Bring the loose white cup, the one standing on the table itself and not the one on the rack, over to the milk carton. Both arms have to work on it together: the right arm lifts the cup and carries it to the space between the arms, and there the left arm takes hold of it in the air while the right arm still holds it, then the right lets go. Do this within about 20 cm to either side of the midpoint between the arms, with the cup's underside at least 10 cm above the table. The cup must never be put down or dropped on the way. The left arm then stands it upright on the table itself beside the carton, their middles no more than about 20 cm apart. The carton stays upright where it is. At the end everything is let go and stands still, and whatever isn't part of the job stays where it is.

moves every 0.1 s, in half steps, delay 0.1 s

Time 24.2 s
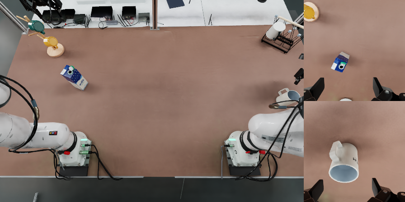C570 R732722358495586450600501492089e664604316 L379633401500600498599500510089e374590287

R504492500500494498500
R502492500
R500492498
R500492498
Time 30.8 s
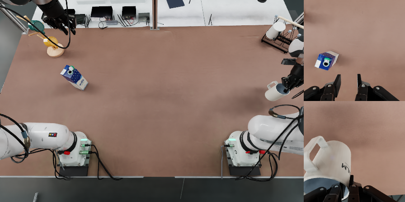C570 R701718347499586448600499495012e650592298 L399641386501600507600499502034e376588266

R394472482504510504490 L543512461512502496500
R384472482504510504490 L547512457514502496500
R402474482504508502490 L539510463510502496500
R400474482506508502490 L541510461512502496500
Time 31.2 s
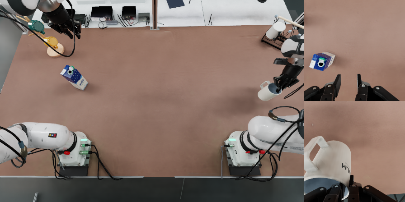C570 R687717347498585448600499493012e646590293 L406643382502599511600498499034e377588259

R396474480506510502490 L543510461512502496500
R386472480506510504490 L547514459512502496500
R404474480504510504490 L539510463510502496500
R400472480504508502490 L541510463512502496500
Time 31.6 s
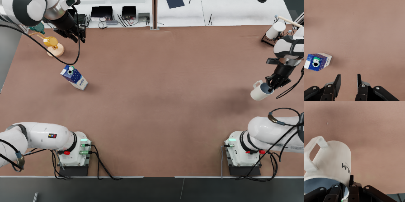C570 R675716346497586449600498491012e643589289 L411645377502599515600498496034e376589253

R398474480504510502490 L541510461512502494500
R388474480504510504490 L547512459514502494500
R406476478504508504490 L539510463512502496500
R404474478504508504490 L539510461512502496500
